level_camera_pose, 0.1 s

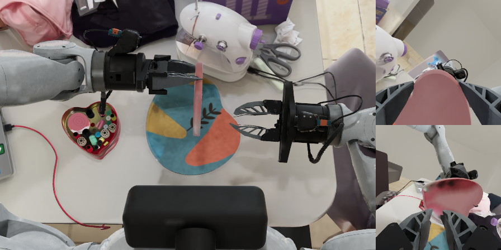R 57 730 309, -100 0 9, 9 -35 93, 19. L -24 686 382, 100 6 -3, 3 -70 -71, 68. Camera 886, -5 92 38, 100 5 0
R514683327400500509509465593019 L494672346600506497503430429068

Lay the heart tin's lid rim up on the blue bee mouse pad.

R513683326400500506505465593018 L495671346600503497500429429062
